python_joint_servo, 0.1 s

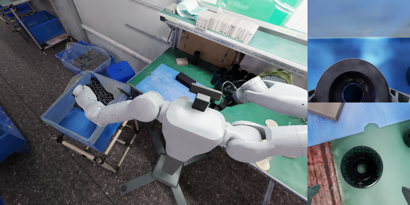R joints -99 41 101 -139 106 39 12, 282 -134 152, 18 30 -94, 86 -51 0, 77. L joints 129 -33 -130 -46 -101 32 31, 45 838 -95, 0 54 -84, 100 0 0, 51. Camera -295 42 860, 51 23 -83, 40 -92 0
right.servo_j([-1.734, 0.711, 1.769, -2.420, 1.849, 0.687, 0.208])
right.gripper.move(0.077)
left.servo_j([2.247, -0.573, -2.275, -0.810, -1.763, 0.560, 0.544])
left.gripper.move(0.051)

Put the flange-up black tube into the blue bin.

right.servo_j([-1.752, 0.716, 1.778, -2.405, 1.784, 0.677, 0.261])
right.gripper.move(0.076)
left.servo_j([2.246, -0.573, -2.274, -0.810, -1.763, 0.559, 0.544])
left.gripper.move(0.067)
